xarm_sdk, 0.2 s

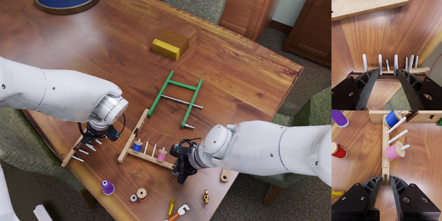R 399 72 20, 2 46 -89, 100 -7 -1, 16. L 417 381 62, 8 38 -92, -97 23 1, 36. Camera 84 6 804, 56 18 -81, 30 -95 0
right.set_servo_cartesian([399.1, 71.8, 20.2, -179.6, -27.7, 86.1])
right.set_gripper_position(164)
left.set_servo_cartesian([417.3, 381.0, 62.0, 179.2, 23.0, -103.6])
left.set_gripper_position(371)

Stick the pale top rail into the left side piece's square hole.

right.set_servo_cartesian([399.4, 71.8, 20.2, -179.6, -27.6, 86.1])
right.set_gripper_position(0)
left.set_servo_cartesian([416.9, 380.6, 61.4, 179.0, 22.9, -103.5])
left.set_gripper_position(5)
